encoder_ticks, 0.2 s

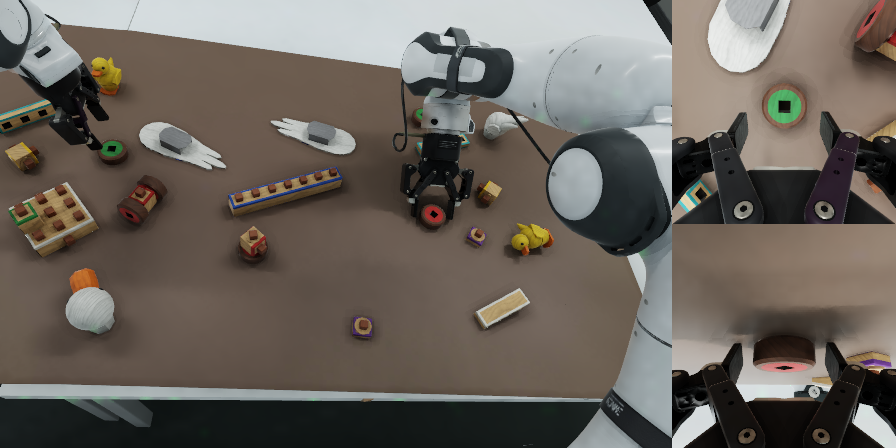R joints 7 40 1 -85 5 80 6, 484 -311 11, -73 -1 -69, 1 -100 0, 74. L joints -10 10 2 -122 -20 133 95, 572 328 66, 3 -25 -97, -100 -8 -1, 67. Camera 8 11 714, 52 -15 -84, -2 -99 16
2123,2505,2059,1076,2107,2957,2116,74,1933,2161,2074,659,1819,3565,3130,67

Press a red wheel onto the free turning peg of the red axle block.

2126,2472,2058,1031,2105,2985,2117,74,1933,2161,2074,659,1819,3565,3130,68
